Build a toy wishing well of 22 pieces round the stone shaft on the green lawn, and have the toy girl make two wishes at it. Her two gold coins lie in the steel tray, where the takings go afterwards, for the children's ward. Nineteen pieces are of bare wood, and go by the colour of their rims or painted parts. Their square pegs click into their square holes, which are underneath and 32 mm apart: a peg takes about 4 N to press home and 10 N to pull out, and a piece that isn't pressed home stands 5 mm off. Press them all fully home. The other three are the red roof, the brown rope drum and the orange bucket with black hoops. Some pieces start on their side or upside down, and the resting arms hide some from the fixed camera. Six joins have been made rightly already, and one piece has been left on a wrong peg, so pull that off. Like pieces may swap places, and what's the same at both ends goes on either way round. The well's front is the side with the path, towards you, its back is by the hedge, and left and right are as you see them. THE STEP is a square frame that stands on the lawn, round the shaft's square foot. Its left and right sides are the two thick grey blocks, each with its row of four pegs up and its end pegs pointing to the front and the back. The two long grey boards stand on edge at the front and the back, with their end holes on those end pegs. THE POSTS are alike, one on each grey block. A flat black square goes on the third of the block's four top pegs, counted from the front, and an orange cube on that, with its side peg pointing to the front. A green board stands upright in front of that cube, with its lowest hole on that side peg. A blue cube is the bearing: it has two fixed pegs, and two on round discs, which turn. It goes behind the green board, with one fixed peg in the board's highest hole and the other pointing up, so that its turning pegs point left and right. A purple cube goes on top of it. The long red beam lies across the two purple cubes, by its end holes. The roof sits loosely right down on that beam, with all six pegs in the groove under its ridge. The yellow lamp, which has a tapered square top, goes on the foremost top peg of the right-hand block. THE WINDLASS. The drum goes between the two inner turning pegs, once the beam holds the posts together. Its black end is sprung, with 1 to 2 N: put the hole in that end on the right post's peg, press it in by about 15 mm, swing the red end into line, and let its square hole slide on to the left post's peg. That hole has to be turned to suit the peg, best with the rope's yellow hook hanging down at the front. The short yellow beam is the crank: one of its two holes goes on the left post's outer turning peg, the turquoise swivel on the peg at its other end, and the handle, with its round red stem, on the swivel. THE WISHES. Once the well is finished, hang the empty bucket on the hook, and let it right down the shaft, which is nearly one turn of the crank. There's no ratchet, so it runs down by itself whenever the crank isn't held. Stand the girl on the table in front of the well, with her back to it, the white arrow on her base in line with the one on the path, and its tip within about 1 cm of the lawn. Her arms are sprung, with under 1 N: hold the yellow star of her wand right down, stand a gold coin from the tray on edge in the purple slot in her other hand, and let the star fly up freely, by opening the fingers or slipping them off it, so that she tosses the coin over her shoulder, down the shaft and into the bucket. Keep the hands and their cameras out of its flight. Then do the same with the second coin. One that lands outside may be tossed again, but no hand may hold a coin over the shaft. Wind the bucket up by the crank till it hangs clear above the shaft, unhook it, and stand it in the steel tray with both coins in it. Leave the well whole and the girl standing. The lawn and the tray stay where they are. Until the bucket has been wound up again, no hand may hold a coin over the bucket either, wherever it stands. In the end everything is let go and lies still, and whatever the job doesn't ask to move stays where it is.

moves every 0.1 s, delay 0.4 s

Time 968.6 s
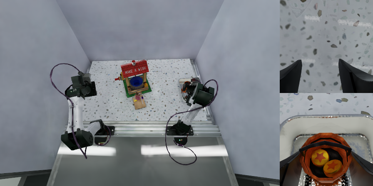C559 R602725404499516599600499502061 L406688365491576564599502512049

hold
R500501499500500501490
R499502499501499502490
R500504499
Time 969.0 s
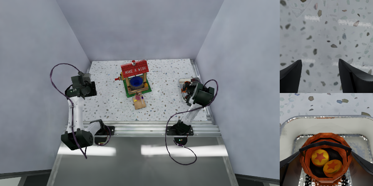C559 R601725404498515599600499502061 L406688365491576564599502512049

R500507499
R501509499
R501509499
R501508501
R502508501
R501512499498501503490
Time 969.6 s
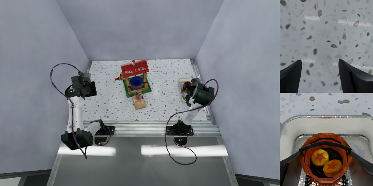C559 R601726404497514599600498503061 L406688365491576564599502512049

R500514498496502504490
R500511498496502503490
R500510498496502504490
R501510497496502504490
